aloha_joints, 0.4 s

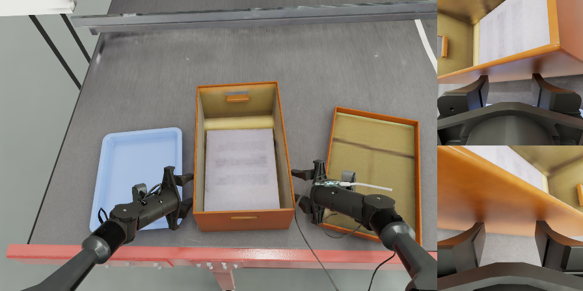R joints -1 85 -38 85 41 5, 335 -158 99, 54 63 -56, 72 0 69, 60. L joints -17 78 -36 -87 19 -16, 322 121 108, 60 -51 -62, -71 0 -70, 60. Camera 0 -16 867, 51 7 -85, 2 -100 -7
[-0.301, 1.370, -0.621, -1.515, 0.327, -0.275, 0.71, -0.025, 1.482, -0.655, 1.486, 0.719, 0.081, 0.70]

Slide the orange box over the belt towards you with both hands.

[-0.299, 1.384, -0.607, -1.492, 0.343, -0.298, 0.71, -0.040, 1.490, -0.646, 1.452, 0.755, 0.069, 0.70]
